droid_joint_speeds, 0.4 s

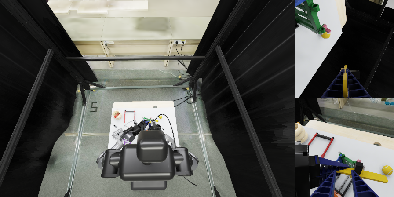R joints 1 -31 45 -143 10 66 -56, 312 -45 249, 72 37 -59, 40 -91 -7, 29. L joints -2 28 -36 -109 46 23 9, 339 -31 192, 58 -70 -42, 53 -7 84, 5. Camera 40 -1 1440, 42 -1 -91, -2 -100 1

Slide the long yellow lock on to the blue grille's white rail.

[-0.14, 0.11, 0.08, 0.20, 0.10, 0.01, -0.06, 0.71, 0.16, -0.01, 0.12, 0.00, 0.27, -0.11, -0.07, 1.00]
